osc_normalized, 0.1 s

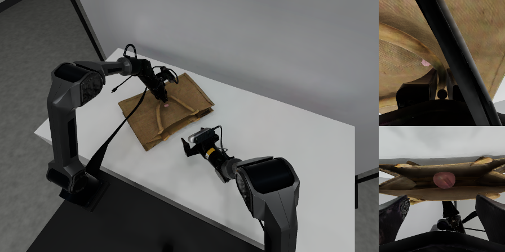R 345 59 97, 51 76 -41, -83 56 1, 87. L 470 264 97, 26 -17 -95, 56 83 0, 13. Camera 12 -77 779, 46 21 -86, 42 -91 0

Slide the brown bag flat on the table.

[0.000, 0.000, 0.000, 0.000, 0.000, 0.000, -0.77, 0.002, 0.001, -0.015, -0.003, 0.004, 0.004, 0.88]
